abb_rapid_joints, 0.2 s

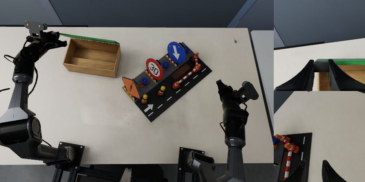R joints -12 65 -44 -13 33 49, 309 -415 205, 69 -26 -68, -65 -63 -42, 21. L joints 19 102 -82 -37 27 45, 516 360 265, 84 -9 -53, -11 -99 0, 20. Camera 43 -14 970, 30 0 -95, 4 -100 1
T_ROB_R: MoveAbsJ [-11.6,65.3,-43.9,-12.5,32.8,48.8], vmax, fine, tool0;
T_ROB_R: g_MoveTo 20.6;
T_ROB_L: MoveAbsJ [18.8,101.7,-82.4,-37.0,26.6,45.1], vmax, fine, tool0;
T_ROB_L: g_MoveTo 19.9;

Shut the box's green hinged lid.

T_ROB_R: g_MoveTo 20.2;
T_ROB_L: MoveAbsJ [20.4,97.6,-73.0,-40.2,25.6,50.4], vmax, fine, tool0;
T_ROB_L: g_MoveTo 14.6;
